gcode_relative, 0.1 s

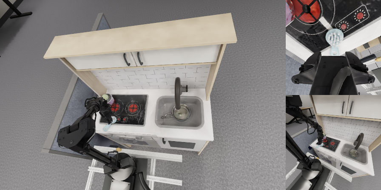R 212 151 61, -22 17 -96, -58 -81 -1, 47. Camera 5 -251 746, 44 28 -85, 15 -96 -24

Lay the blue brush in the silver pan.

G91 G1 X-1.2 Y0.0 Z-2.7 A0.3 B0.1 C0.3 S47.2
